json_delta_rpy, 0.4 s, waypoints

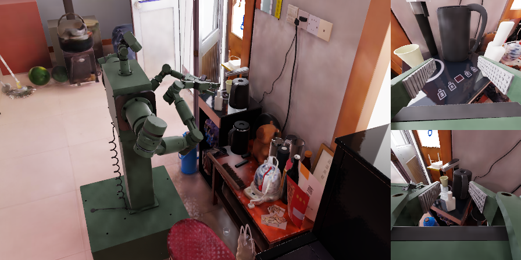R 536 145 463, 82 47 -34, 50 -87 1, 59. L 622 313 313, 79 -50 -35, -54 -84 0, 84. Camera -251 -1517 1385, 31 77 -56, 93 -37 0

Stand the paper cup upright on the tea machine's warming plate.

{"right": {"position": {"x": -0.1, "y": 0.0, "z": 0.0}, "rotation": {"roll": 0.0, "pitch": -0.1, "yaw": 0.0}, "grip": 0.71}, "left": {"position": {"x": 127.9, "y": 98.6, "z": -26.3}, "rotation": {"roll": -0.5, "pitch": -0.2, "yaw": 11.3}, "grip": 1.00}}
